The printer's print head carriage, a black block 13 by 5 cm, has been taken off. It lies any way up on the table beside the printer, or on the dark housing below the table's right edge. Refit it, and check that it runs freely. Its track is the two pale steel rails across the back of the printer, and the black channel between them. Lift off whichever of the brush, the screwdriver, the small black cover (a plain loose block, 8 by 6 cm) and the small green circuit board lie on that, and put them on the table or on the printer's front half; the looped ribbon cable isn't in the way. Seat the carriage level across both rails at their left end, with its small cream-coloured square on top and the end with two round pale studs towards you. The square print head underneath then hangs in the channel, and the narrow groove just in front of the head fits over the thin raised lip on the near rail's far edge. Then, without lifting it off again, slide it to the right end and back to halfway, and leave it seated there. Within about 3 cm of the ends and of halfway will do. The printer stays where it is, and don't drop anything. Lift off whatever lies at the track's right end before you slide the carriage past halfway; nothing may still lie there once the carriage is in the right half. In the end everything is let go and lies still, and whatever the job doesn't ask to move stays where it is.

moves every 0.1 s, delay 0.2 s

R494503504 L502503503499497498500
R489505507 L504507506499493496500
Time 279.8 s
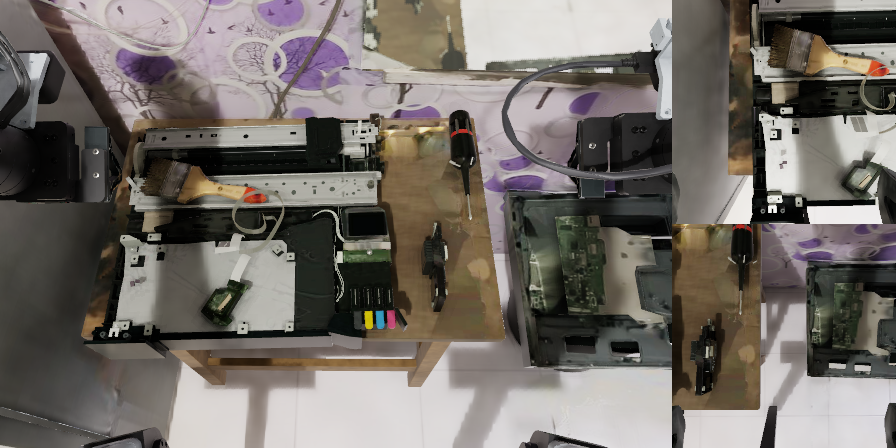C562 R570607319501589546600498501098 L432608319500589545600500501098

R476511516500500501500 L509516513497484492500
R466515523 L514522520496477488500
R455522530499503502500 L518530527494467484493
R450527534498505503500 L520534530493460482493
R448529536498507503495 L521537531492454482481
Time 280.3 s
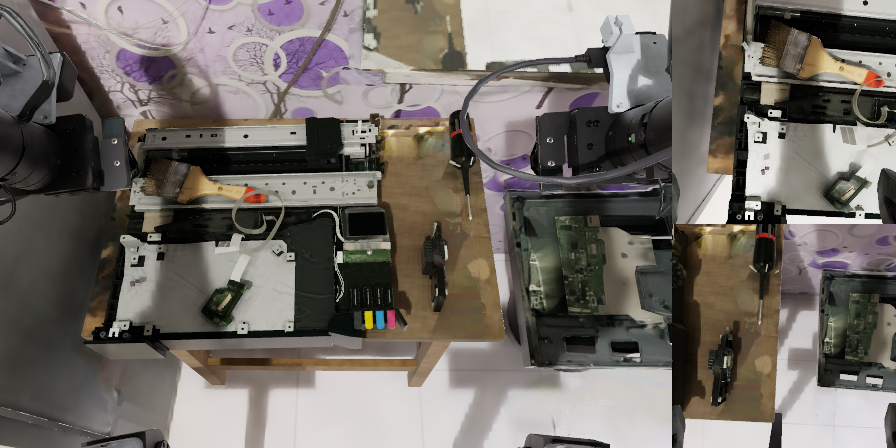C562 R558611326497588547600500507098 L436615324501591540598491518095

R447529537498507502495 L521537532493451482484
R447528537499508502494 L521537532493449484477
R447526538500507502500 L521537532493448485484
R446521540502507502494 L521537532494449487480
R444515543504506503495 L520533534496451489487
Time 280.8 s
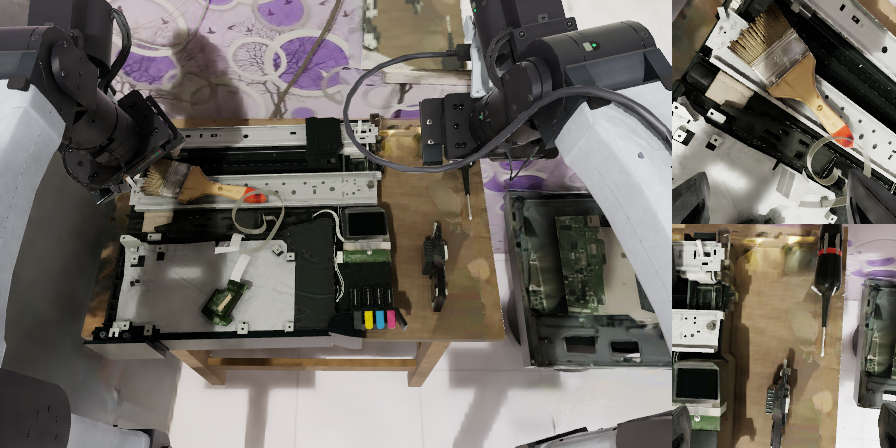C562 R533626341495590543600503507091 L445632337500596528571480568061

R443512544506506503494 L517526530498458493494
R442513544506505503500 L513520528499465495500
R444514542505505503500 L508511521501476497500
R445516541505505503500 L505506517502484499500
R455515535505504503500 L504498513503491500500
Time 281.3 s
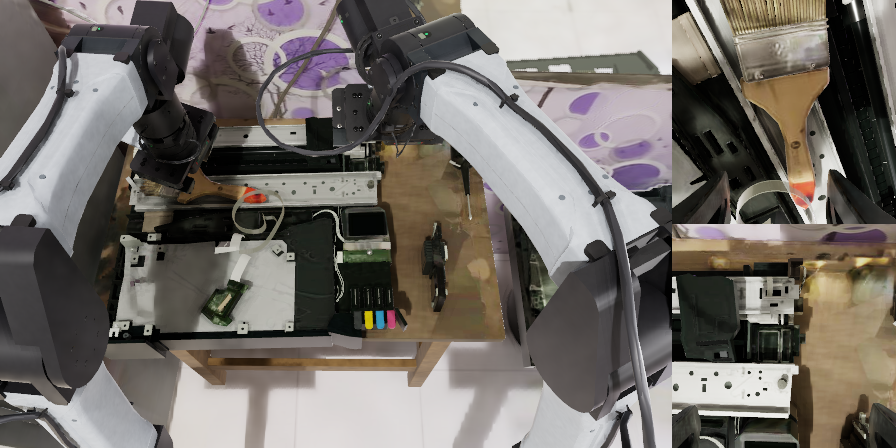C562 R508638357493590543600505505083 L451647345497599515529486595049

R463513530504504502500 L504494512504495500500
R477507521503503501500 L503493511504497500500
R486503514503503500500 L503493510504499500500
R494498508502503500500 L503493510504499500500
R495494506503502500500 L503493510504499501500
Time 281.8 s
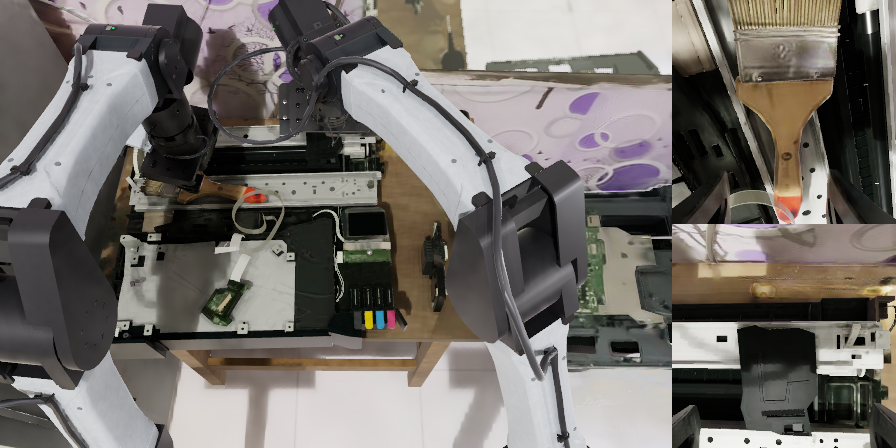C562 R495647366493590544600506503083 L451649346496599515522487597049

R495493506503502500500 L502495508503500501500
R496494505503501500500 L501498505
R496494505503501500500 L500500503
R496495504
R496495504
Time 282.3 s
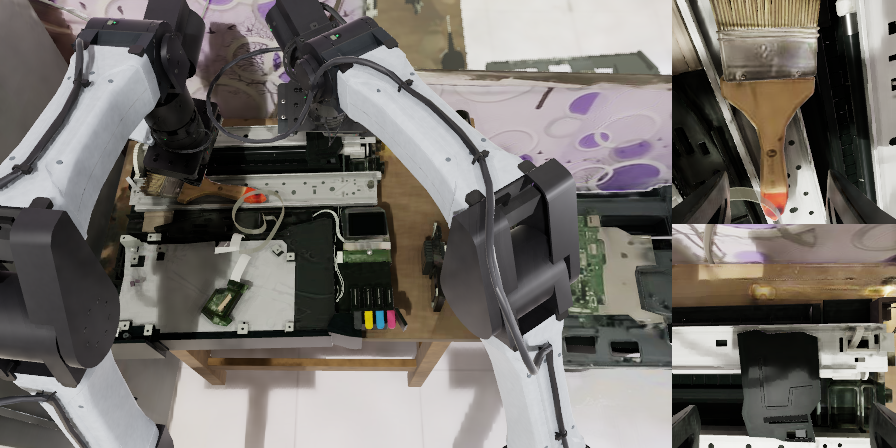C562 R495647367493590544600506502083 L452647348495598517522484596049

R497497503
R499499502
hold
hold
hold
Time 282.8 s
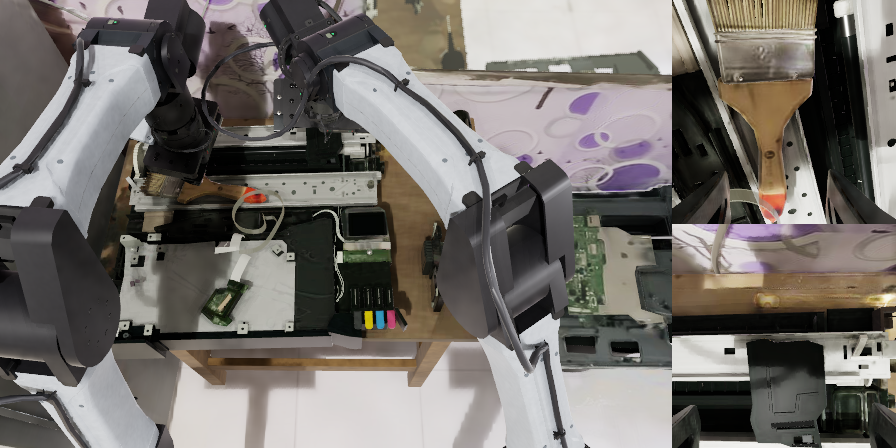C562 R494645368494588546600506502083 L452647348495598518522484596049

hold
R499503500 L502502500
R499506500499500500500 L503505500499500499500
R499514499497501500500 L505511499496500500500
R498520499496501500500 L505518499494500500500
R498526499495501499500 L505522498492500500500
R498529499494500499500 L504524497492499500500
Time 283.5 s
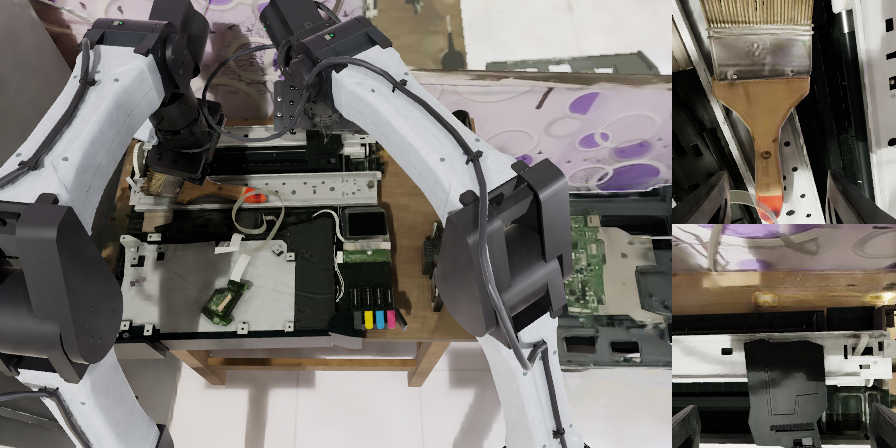C562 R494648368495589545600505501083 L453650349495599516523486596049

R498528498495500498500 L502522497492499500500
R499526498495500499500 L502521496492499500500
R499520498496499499500 L501517496494499500500
R499518497496499499500 L501515495495500500500
R499516497497499499500 L501510495496500500500
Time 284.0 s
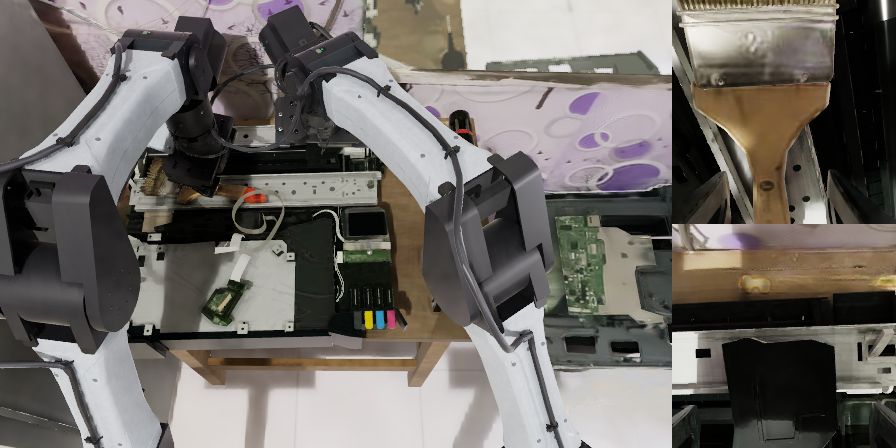C562 R494657368498592540600503500083 L454658350494600507523494597049

R499512497 L500509495496500500500
R499508497 L500507495496500500500
R500508496 L500505495
R500508496 L500502496
R500508496 L500501496
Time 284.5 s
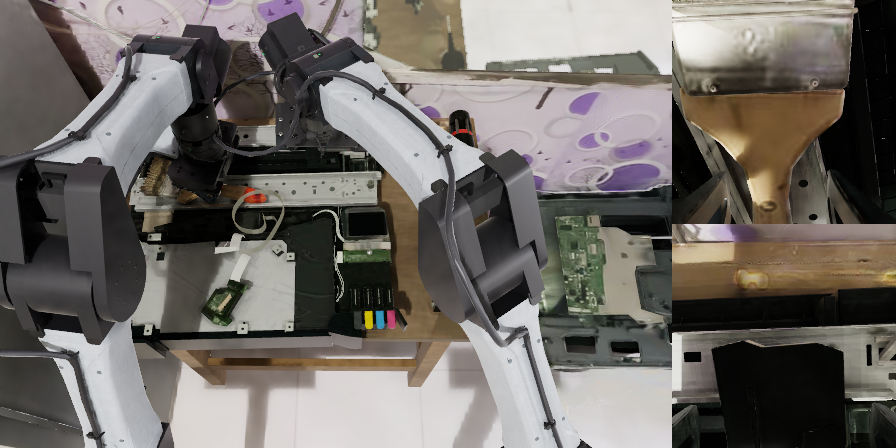C562 R494659368498592539600502500083 L454662349494600504523498597049

R500508495497499500500 L500501496
R500506496 L500501496
R500504497 L500501497
R500503498 L500501497
R500502499 L500501497
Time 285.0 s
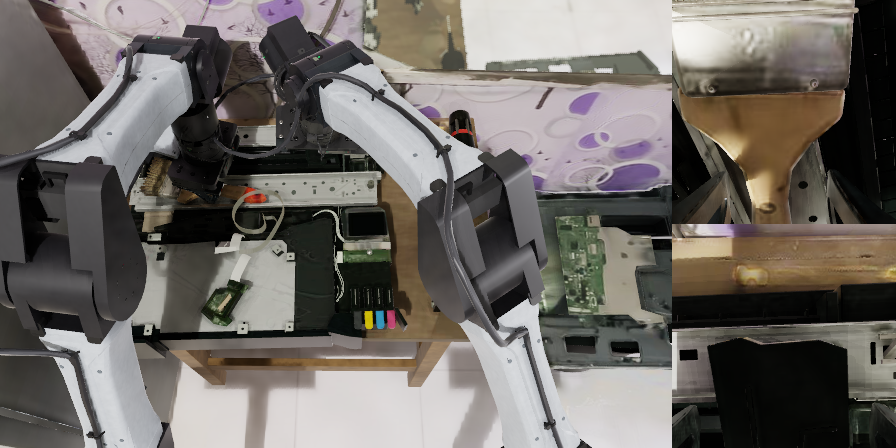C562 R494661367498593538600502500083 L454662349494600504523498597049

L500501498
L500501498
hold
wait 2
R501500500500500499460 L500502499500500499460
R501500500500500499460 L500503499499500500460
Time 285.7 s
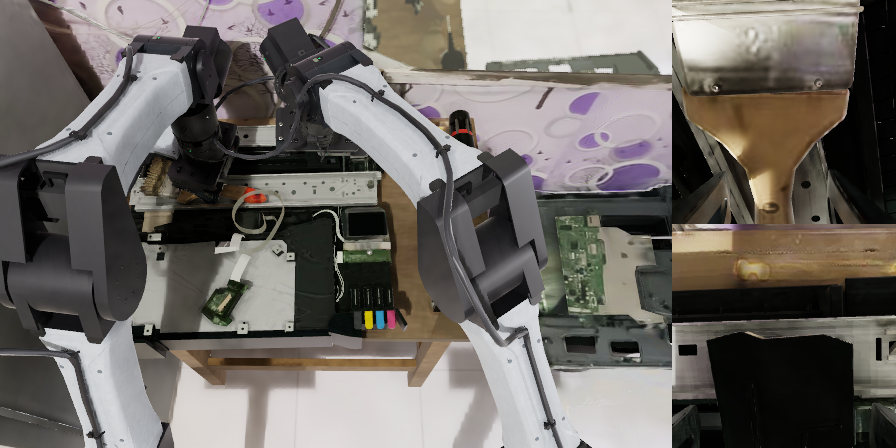C562 R493661367498593537600502500083 L454662349494600503523498597049

R501500500500500500470 L500503499499500500474
R501500500500500500476 L500503499499500500479
R501497500500500500476 L500500499500499500479
R501494500501500500476 L500497499501500500479
R500484499502500501490 L500486499504499499490
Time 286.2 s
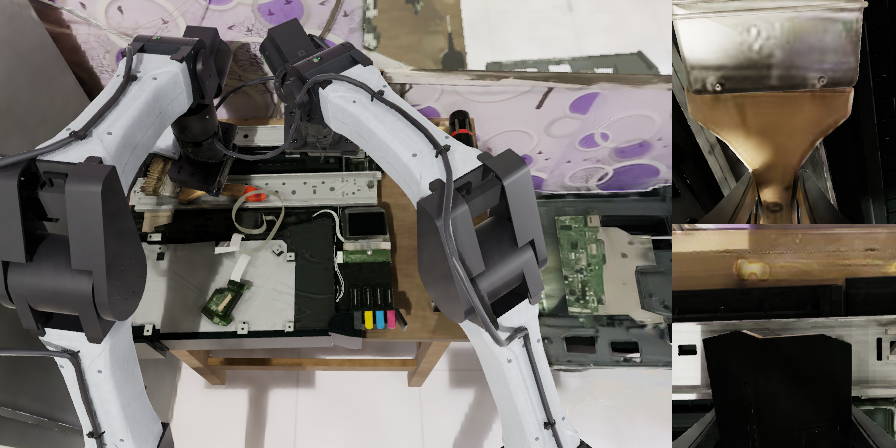C562 R493661367498593537600502500056 L454662349494600503523498597021

R500475497504500502490 L499475498506498499490
R498462489505500503490 L498462488508492498490
R497450478506500504490 L498449480511486497490
R493445462506500505490 L495452466511476496490
R490445451506501506490 L494465455509468496490
R489458440505502506490 L494493452504466496490
R491471435503503505490 L495512457501467497490
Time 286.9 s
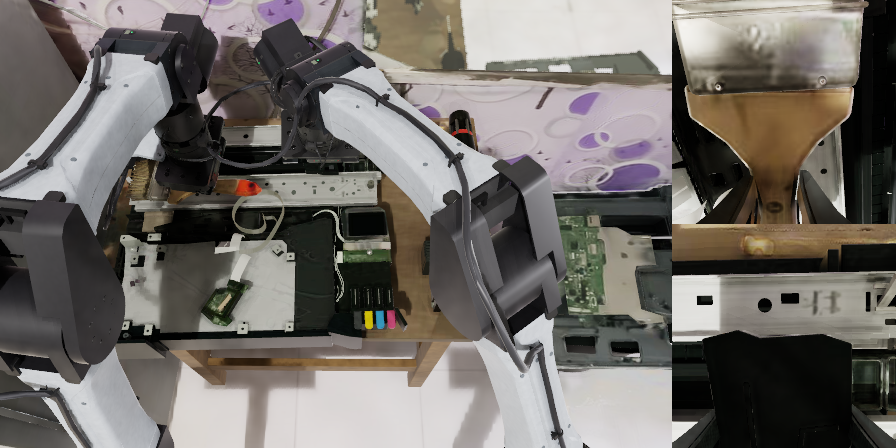C562 R492653356496593536600503503056 L453649339495599510505490599021

R491481433503504505490 L497526470498475499490
R491483435504504506490 L499529481497482500490
R492487438504505506490 L499523491497489500490
R493491441504505506490 L500518495496494501490
R495502453503506504490 L500514498497497501490
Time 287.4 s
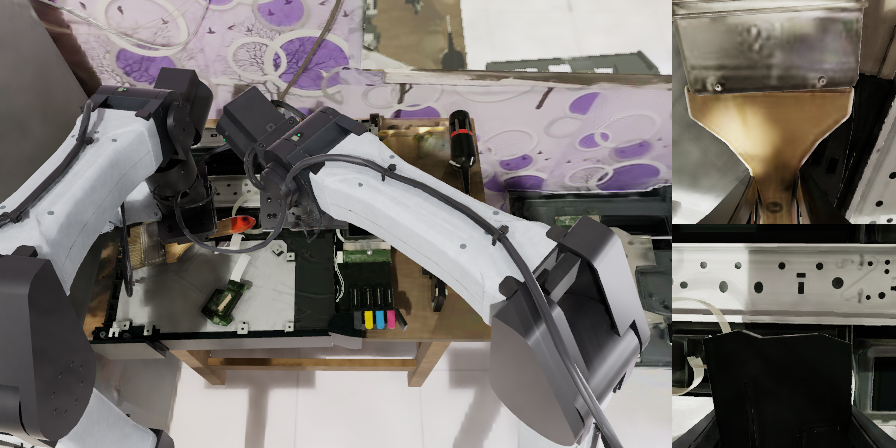C562 R487651326493594534600505506056 L452658327494600503475496597021

R497511463502506502490 L500511498498498501490
R500516479501506500490 L500506498
R502517489501506499490 L500504498
R501511498502505499490 L500504499
R501511500501504498490 L500504499
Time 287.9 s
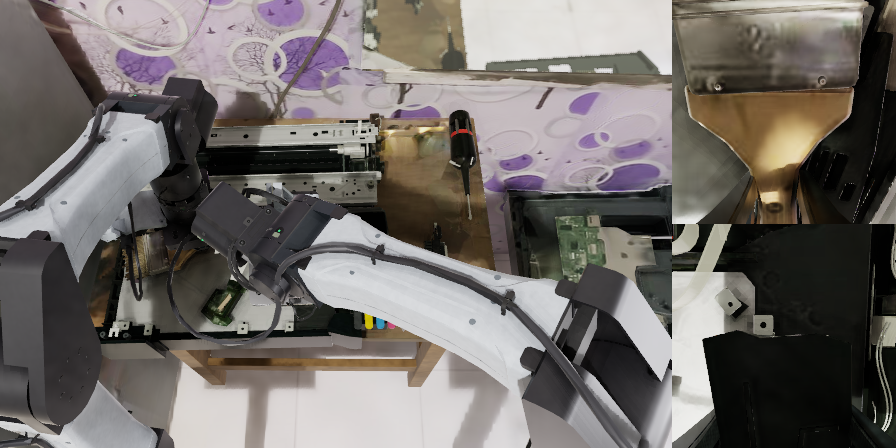C562 R486658309495595531600504505056 L452661326494600499473499596021

R501508501501503498490 L500504499
R501505501502502499490 L500503498
R501501502502502500490
R500499502503502500490
R500498502503502500490
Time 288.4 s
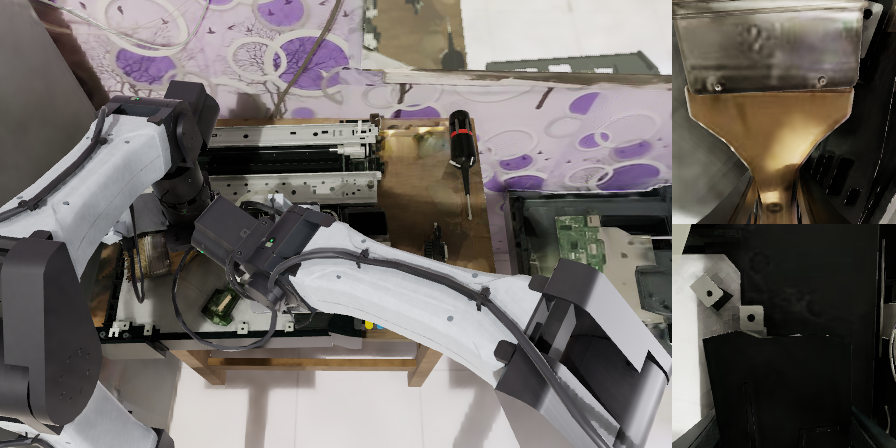C562 R486662309498595530600501503056 L452662326493600499473499596021

R500497502503502500490
R500497502502502500490
R500497502502502500490
R500497502
R500497502
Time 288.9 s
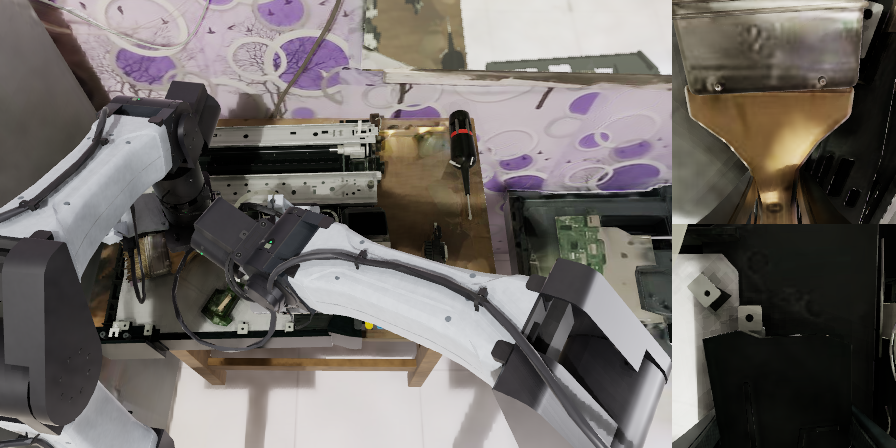C562 R486662309499595531600500502056 L452662326493600500473498596021

R500498501
R499498501
R499498501
R499498500
R499498500
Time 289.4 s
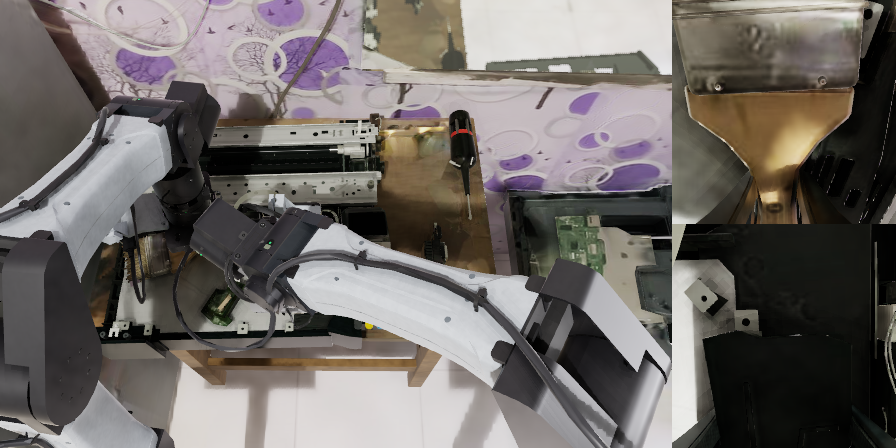C562 R486662309499595532600500501056 L452662326493600500473498596021

R499498501
R499498501
R499498501
R499498501
R499498501
R499498500
R499498501
R499498501
R499498501
R499498501
R499498500
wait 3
R500499500500500501520 L499500500500500500522
R500500500500500501520 L500500499500500500522
R500500500500500500515 L500499500500500500518
L500497502
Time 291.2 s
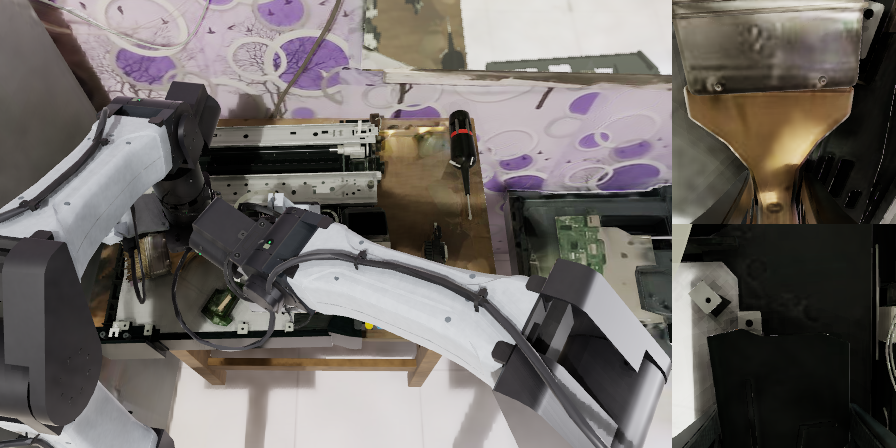C562 R486662309499595532600500501074 L452663326493600499473499596042

L500497502
L500497502
R500495500501500502500 L500492503502500499500
R500490500502500503500 L500487503504500499500
R502478500504500506500 L499474505509502499505
R505467501507500509500 L498462506513503498505
R518461502510500512500 L493446509515509500528
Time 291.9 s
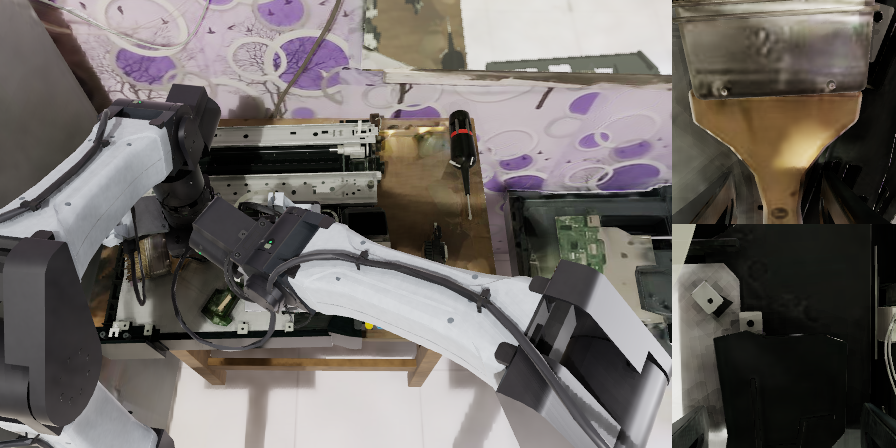C562 R486660310497594533600503501075 L452662326493600501472498596045

R532464503512500512500 L489437511515515502526
R554479503515500509500 L481430515514523506535
R565491505518499507500 L473426517513530510524
R575507505520500503487 L468425518512535515511
R577516505522500500487 L467426517511538518500
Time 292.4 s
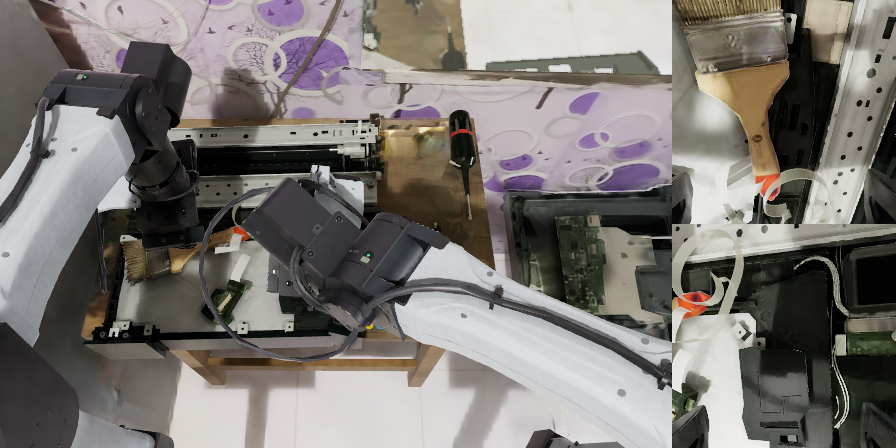C562 R498643312476582553596526503075 L449639329494598518490481598096

R573530504521500495482 L469433515508537519500
R567539502519499491488 L470441514506534519500
R550546499511498489494 L476461512502527517500
R537548496505497488500 L481475510500521514500
R519541495500495490500 L488488506498513510500
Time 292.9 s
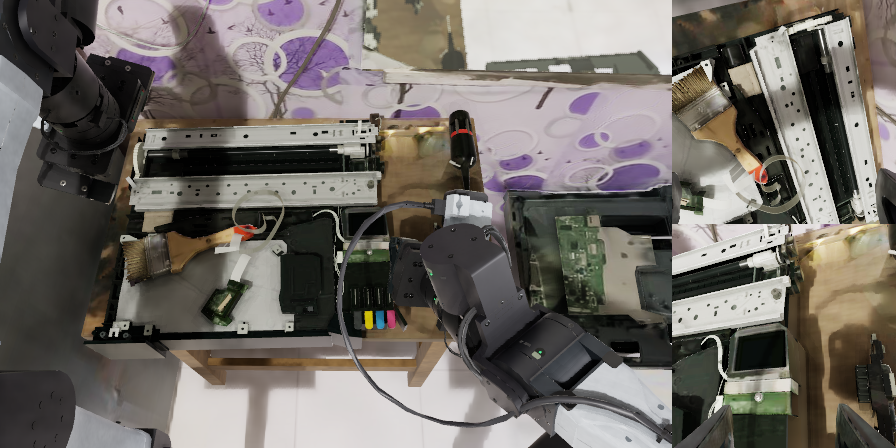C562 R525646317477559578595531505051 L439614333487594533529472591096

R510535493496495492500 L491494504499508506500
R503524494496496495500 L493498502499504504500
R502518494496497497500 L493498502499502503500
R502516494496498498500 L493498502
R502516494496498498500 L493498502
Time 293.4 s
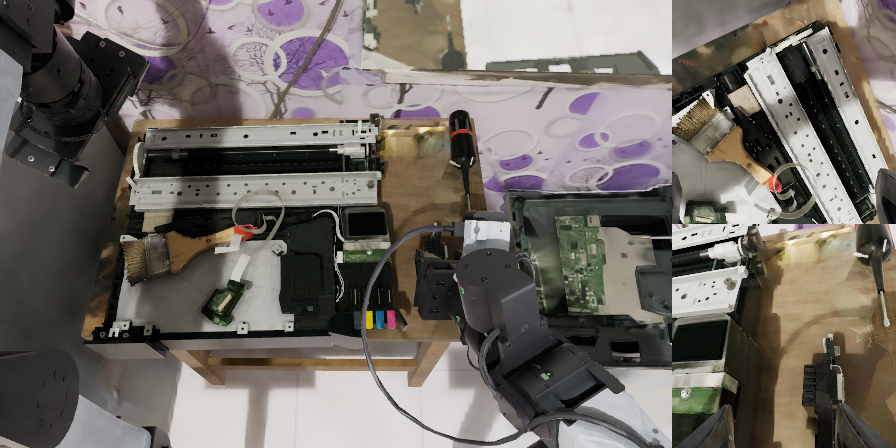C562 R531654317480556580597523508051 L437610335485593535544475586096

R502516494496499498500 L495499502
R502516494496499498500 L497499501
R502513495497499499500
R501508497
R500504499
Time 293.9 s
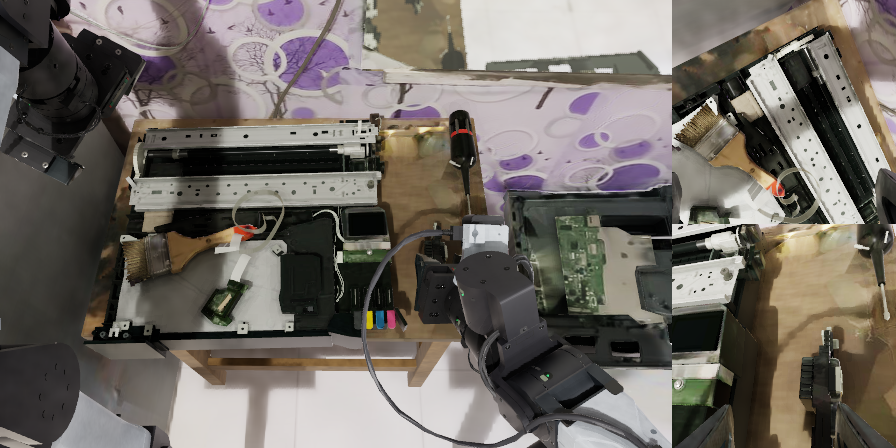C562 R532657316480559579597522509051 L436609335484593534545476586096

hold
hold
hold
hold
hold
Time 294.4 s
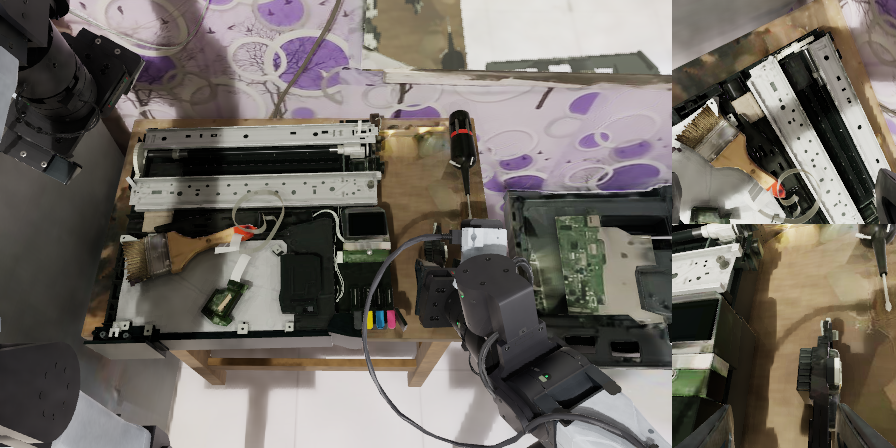C562 R532658316479559578597522509050 L435609335483592534545476586096

R501503500499500499500
R502507499
R503514497496500498500
R503520495493499497500
R503525494491499496500
R503528493490499495500
R503526493490499496500
R503522494491500496500
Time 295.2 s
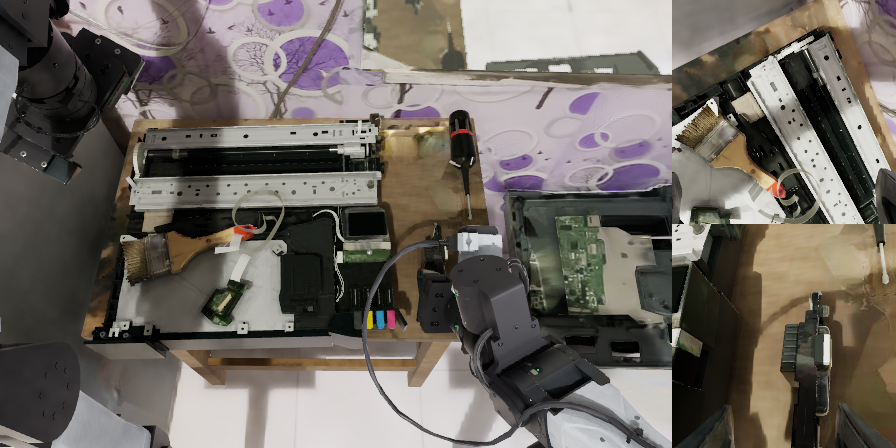C562 R533667314482568571598517508050 L435609335483592534545476586096

R502518495492500497500
R501514496494500497500
R500509497496500498500
R500505499
hold
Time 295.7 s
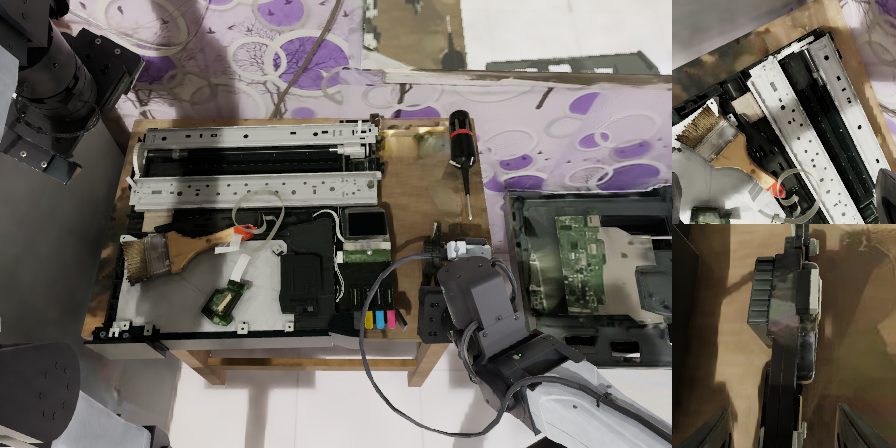C562 R535676311487577562599512506050 L435609335483592534545476586096

hold
hold
hold
R500500500500500500460
R500499500500500500460
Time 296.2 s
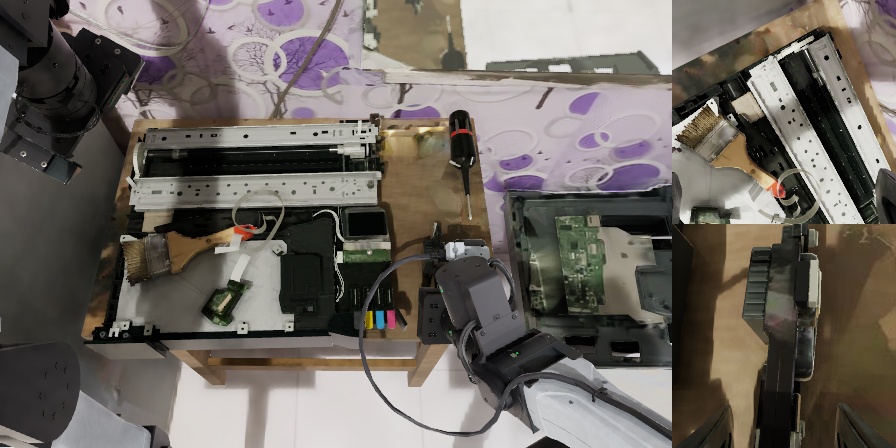C562 R535676311487577562599512506050 L435609335483593534545476586096

R500499500500500500471
R500499500500500500479
R500499500500500500479
R500499501500500500479
hold
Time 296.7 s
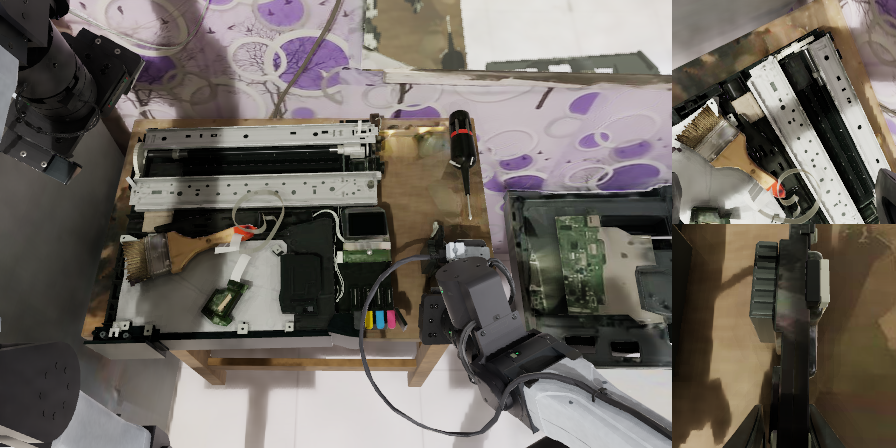C562 R535676311487578562599512506021 L435609335483593534545476586096

hold
R499496501
R498493502502500501490
R496482505506499502490
R495471508510499503490
R489452512514497502490
R485439514516495500490
R478423518518492496490
R475412521520490493490
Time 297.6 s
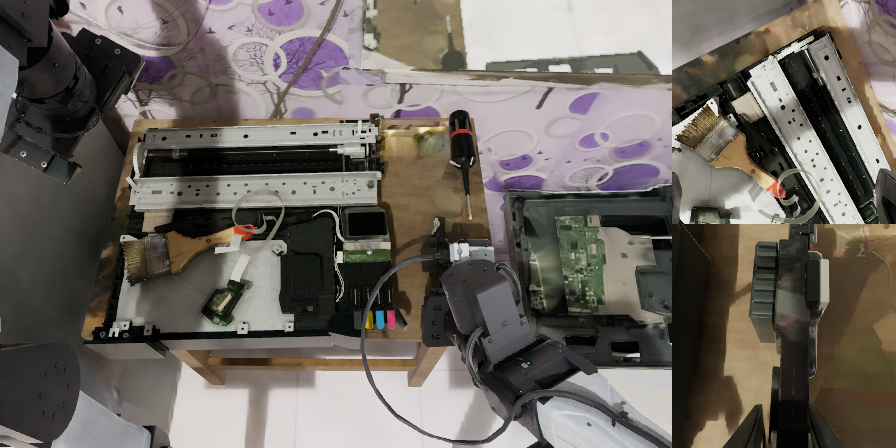C562 R533669310484574565599513510021 L435609335483593534545476586096

R470418521521488487490
R468428520523486483490
R462447519525484476490
R459461520526484472490
R454468522529484467490
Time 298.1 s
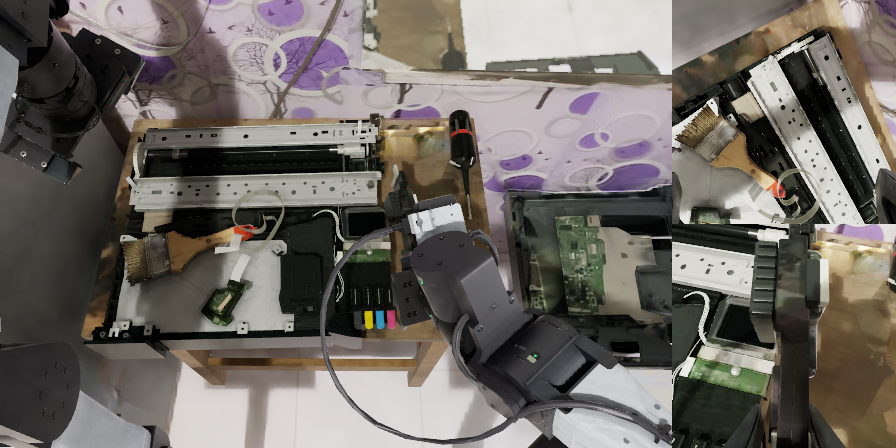C562 R519644316478560577595493532021 L435609335483593534545476586096

R452470523530484465490
R449472523531486462490
R448473522532487461490
R444474522532489459490
R443475521532491457490
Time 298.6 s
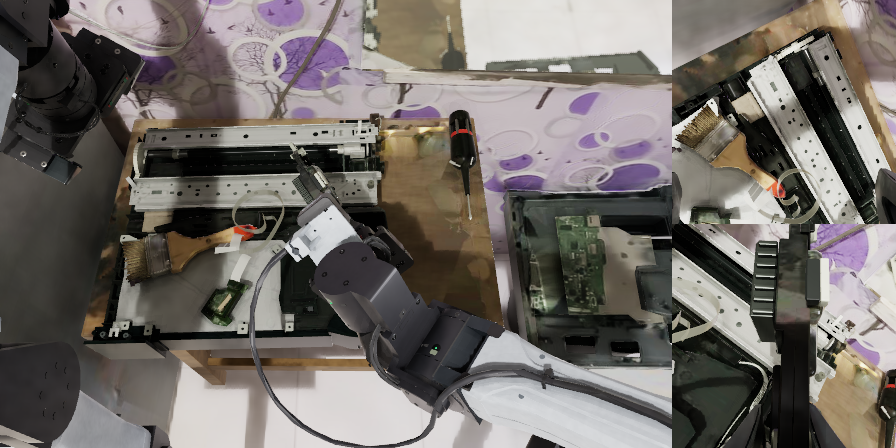C562 R495639323475537589572445543021 L435609335483593534545476586096

R439475522531494456490
R436476521530496456490
R433476521529499456490 L500503501
R431477520529501456490 L499506502
R437479518525503459490 L498512504
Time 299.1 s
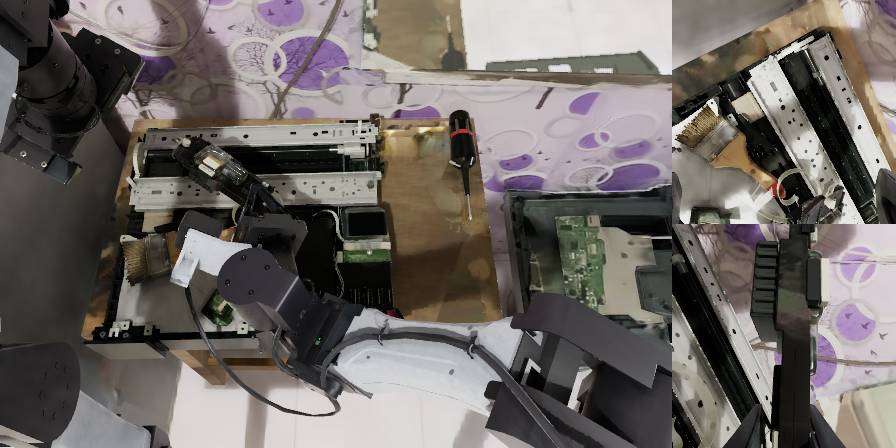C562 R467634332474511596529406519021 L435609335483593534545476586096

R444481516522505462490 L497517505
R459482511517505471490 L498518502
R470483507513504479490 L499515501
R484485503508503488490 L500509499
R491486501505502495490 L500505497
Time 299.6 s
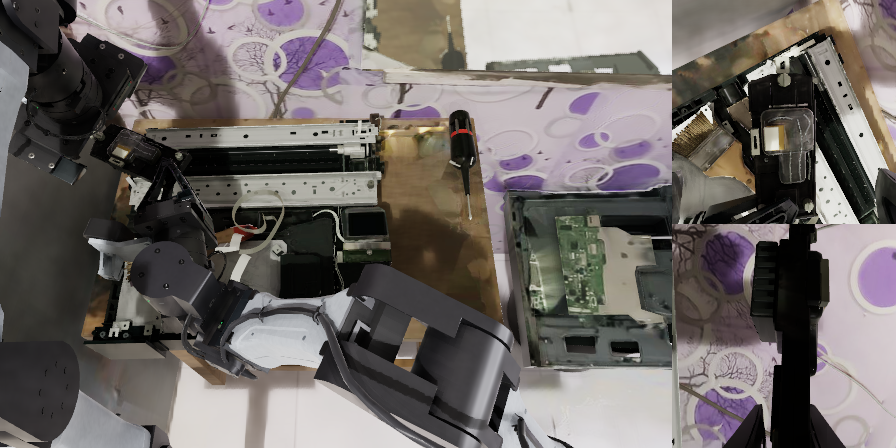C562 R445631338477496597486401492021 L434614338483593534544476587096

R494487499503501500490 L500502497
R494488499502501503490 L500501497
R494488499502501504490 L501501497
R494489499502500504490 L501501497
R495492498501500503490 L501500497
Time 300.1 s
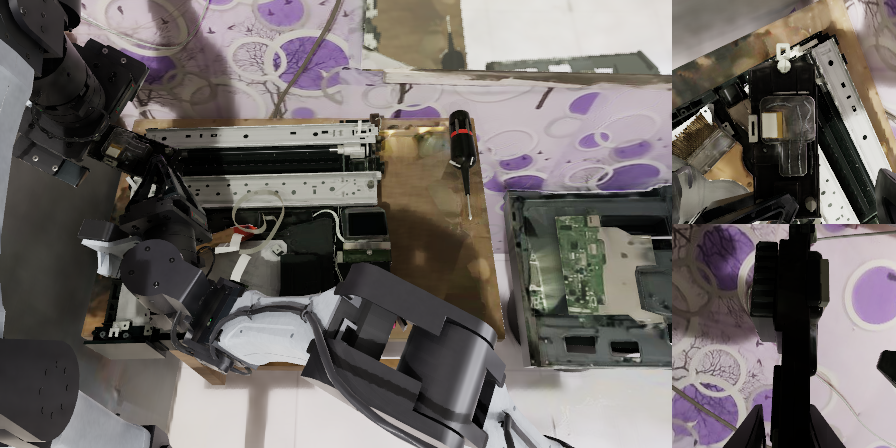C562 R444630339478494597479403490021 L434615338483593533544477587096

R497496499 L501498498
R499498500 L501497498
hold
hold
hold
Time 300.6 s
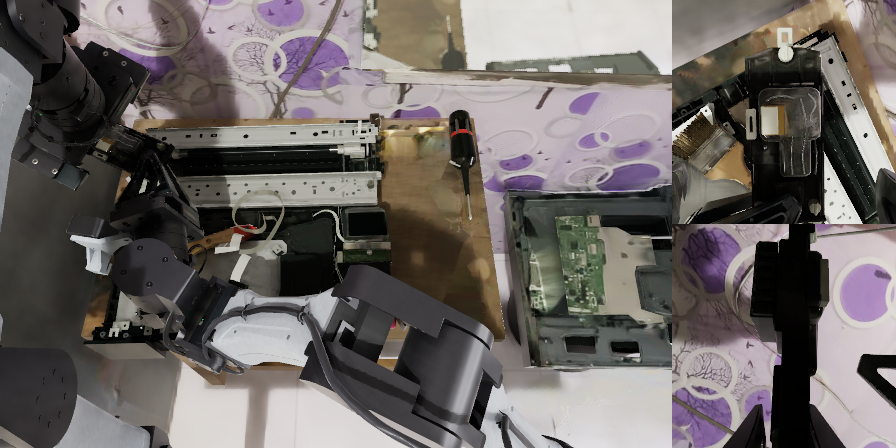C562 R443627338479492597481402488021 L434615337483593534545476586096

hold
L500503502499500501500
L500505505498499501500
L499510508497499502500
L498515512496498503500
L496522515495498503500
L494528516495498503500
L494529512495498503500
L494529509495498502500
L494525507496498502500
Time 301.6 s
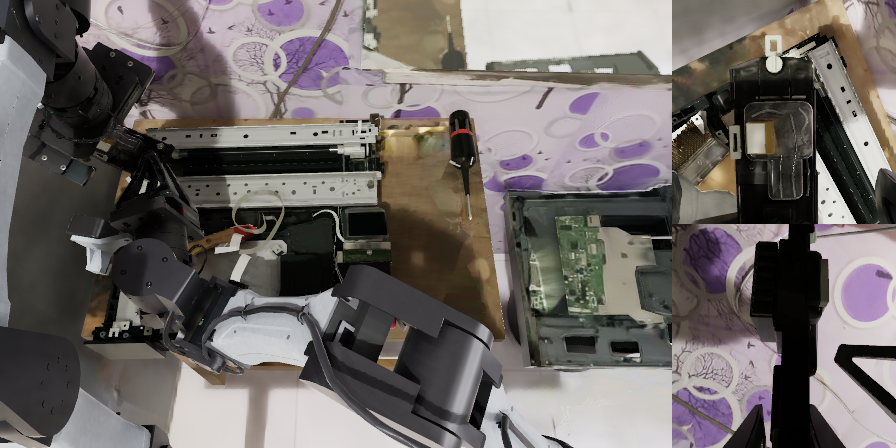C562 R443628338479493597482402489021 L434620341482593533545478587096

L494522506496498502500
L494518505496499502500
L495515505497499502500
L495513504497499502500
L496512503496499502500
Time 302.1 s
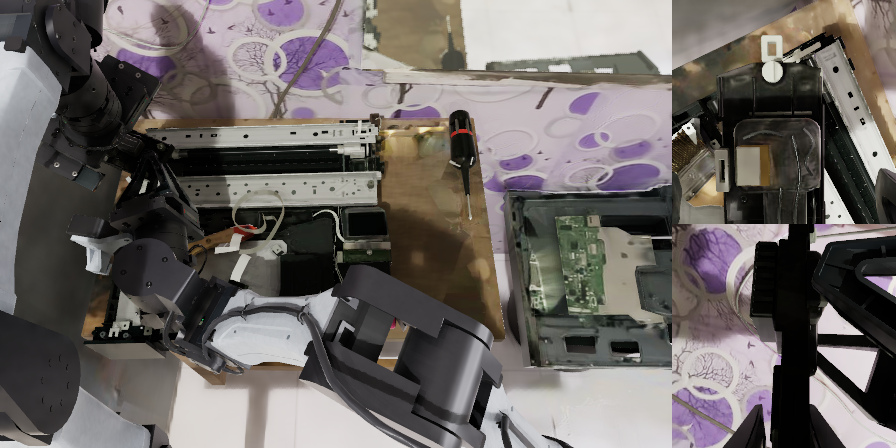C562 R443628338479493597482402489021 L433625342482593532544478587096

L496510502496499502500
L496510503497499502500
L496510503497499502500
L496510503497499502500
L496508502497499502500
L497505501
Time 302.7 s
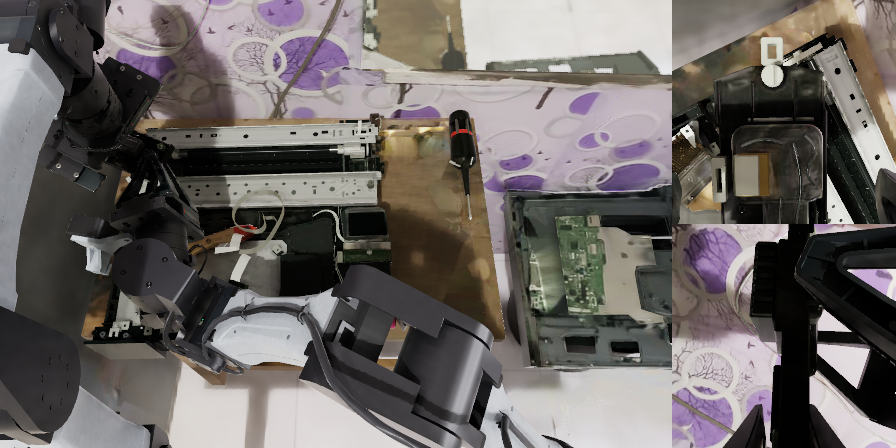C562 R443628338479493597482402489021 L433627343481593531544480587096

L498502501
hold
hold
hold
hold
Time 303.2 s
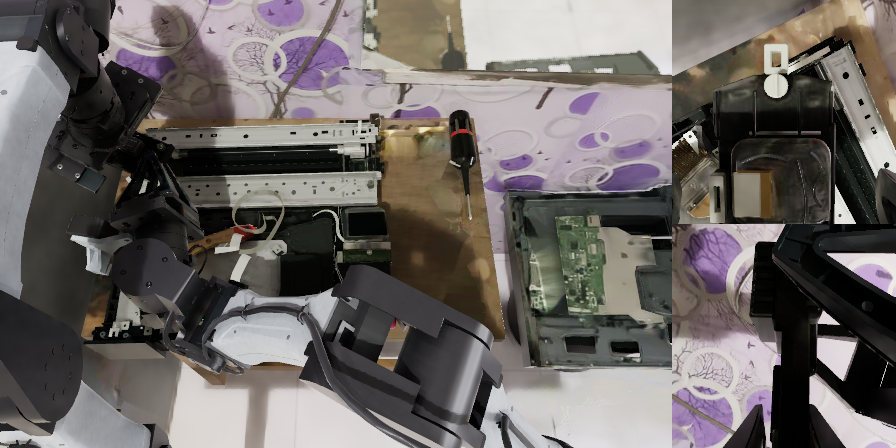C562 R443628338479493597482402489021 L432628343480593529544482588096

L501499500500500499460
L501499500500500499460
L501499500500500499460
L501499500500500500472
L501499499500500500478
L501499499500500500478
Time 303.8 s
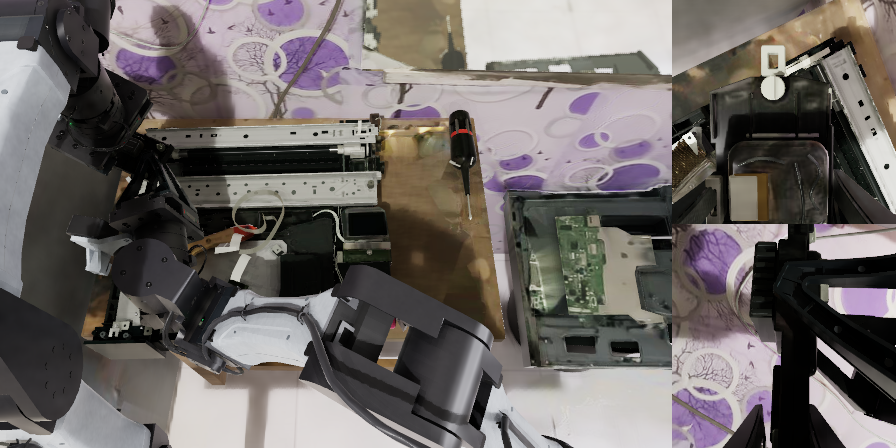C562 R443628338478493597482402489021 L432628343480593529544482588052

L501499499500500500478
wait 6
R500500500500500500523
R500500500500500500523
R500500500500500500518
L500498502
L500498502
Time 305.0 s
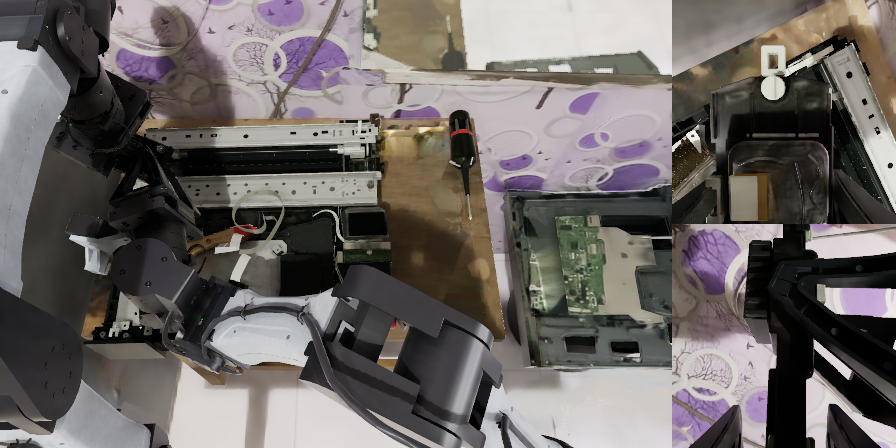C562 R443627338478493597482402489042 L432628343480594528544483588052

L500498502
R501502494 L500498502
R502503489 L500498502
R508503478 L500498502
R514506467498500499500 L499498501
R529503463496501500500 L500500503501504500490
R542493465494503504500 L500503505500508501490
R560484476491506509500 L501508509500517502490
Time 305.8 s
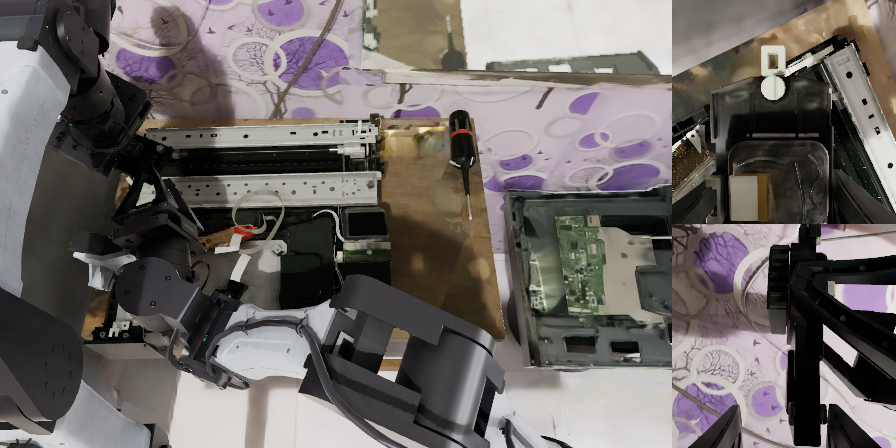C562 R445631331477495597480403490042 L432628343480594528544483588052

R571482484488507512500 L502514511499526503490
R577483489486509517500 L502523512497535506490
R579484493485510521500 L503529511494542508490
R580486496483513525500 L504531511495546509490
R578489496482514527500 L504532513496548510490
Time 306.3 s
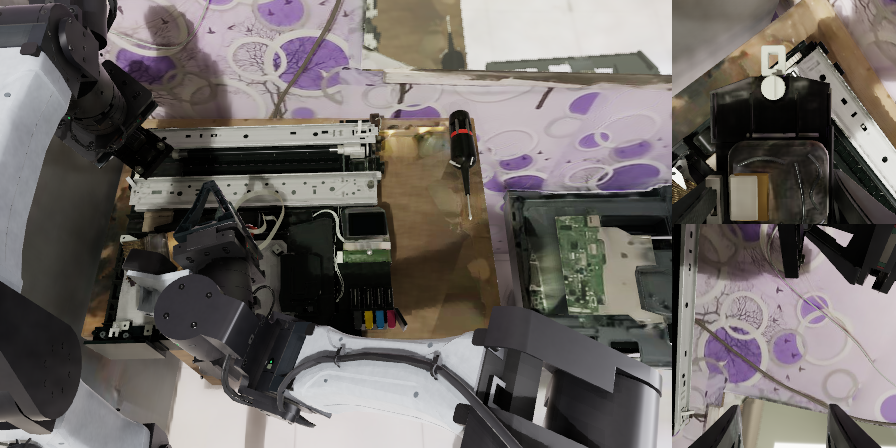C562 R471624324485511598484402509042 L431631350484591538568483571052

R574489495482515531500 L504537511496548511490
R571491495482516533500 L505540511497548512490
R568489495481518536500 L506543508497542511490
R564483496482520539500 L506545505497537509490
R561479496483523542500 L506542500496527506490
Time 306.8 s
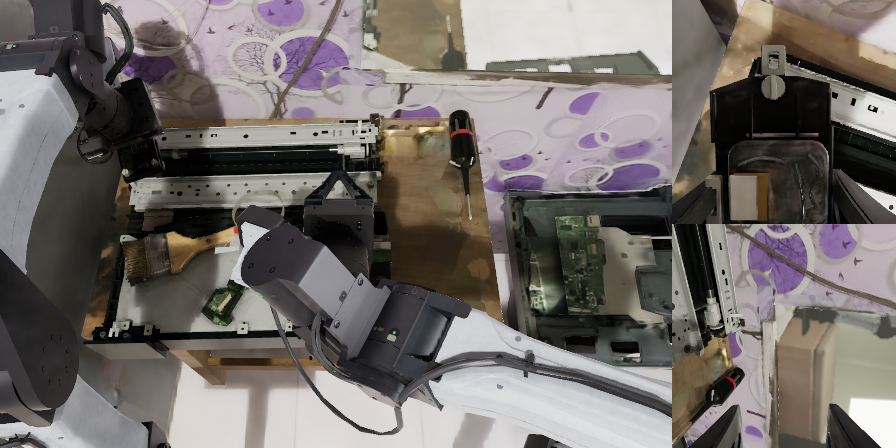C562 R503622323502536593506407535042 L431640357492589545595494530052

R559481495483524541500 L505538497496518503490
R557485494483525541500 L504529495497511501490
R554487493484526540500 L503522495497507499490
R550488493485526539500 L503516494497505498490
R546489493485526538500 L502513495497503498490
